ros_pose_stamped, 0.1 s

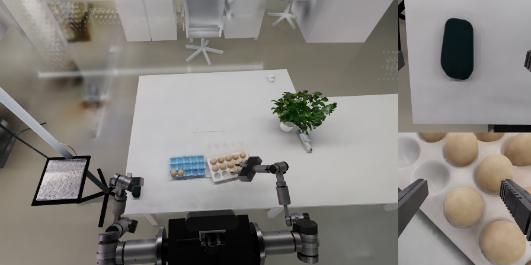R 477 -219 88, 39 51 -77, 80 -60 0, 54. L 388 400 143, 28 1 -96, -1 -100 -1, 92. Camera -96 46 1393, 55 -3 -83, -6 -100 0
right_pose: {position: {x: 0.4766, y: -0.2187, z: 0.0878}, orientation: {x: -0.841, y: -0.420, z: -0.306, w: 0.153}}
right_gripper: {position: 0.0541}
left_pose: {position: {x: 0.3883, y: 0.3998, z: 0.1428}, orientation: {x: -0.990, y: 0.008, z: -0.140, w: 0.005}}
left_gripper: {position: 0.0920}

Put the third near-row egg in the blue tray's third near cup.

right_pose: {position: {x: 0.4758, y: -0.2187, z: 0.0832}, orientation: {x: -0.840, y: -0.420, z: -0.306, w: 0.154}}
right_gripper: {position: 0.0543}
left_pose: {position: {x: 0.3893, y: 0.3978, z: 0.1428}, orientation: {x: -0.990, y: 0.008, z: -0.140, w: 0.004}}
